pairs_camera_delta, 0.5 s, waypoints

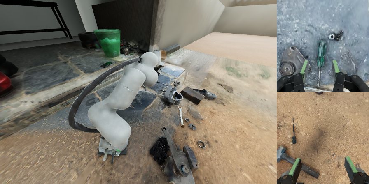R 151 621 -204, 46 64 61, 1 68 -73, 91. L 215 -205 1046, 7 63 77, 61 59 -53, 54. Camera 714, 0 -73 -69

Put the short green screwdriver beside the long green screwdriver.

R: position x=+0 y=+0 z=+0 rotation rx=+0.0 ry=-0.1 rz=+0.0 | L: position x=-1 y=+11 z=+23 rotation rx=-2.6 ry=+2.3 rz=-0.7 grip=+1
